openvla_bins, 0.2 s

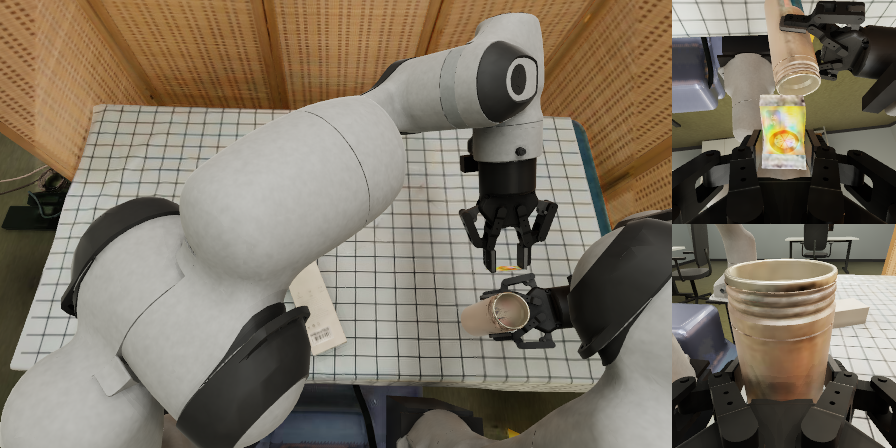R 299 177 701, -95 19 24, -10 -93 36, 63. L 262 54 560, 13 95 28, 99 -11 -9, 37. Camera 863, 1 -36 -93

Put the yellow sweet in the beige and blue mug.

128 128 128 128 128 128 69 133 137 130 121 122 124 0
